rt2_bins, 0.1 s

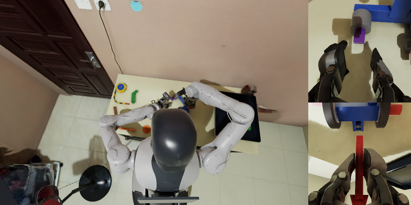R 386 -227 138, -16 -9 -98, 53 -85 -1, 12. L 461 -65 66, 56 -64 -52, -77 -64 -5, 36. Camera 26 56 1227, 34 1 -94, -1 -100 -1

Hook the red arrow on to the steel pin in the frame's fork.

0 128 128 124 128 128 128 255 128 128 128 128 128 128 178
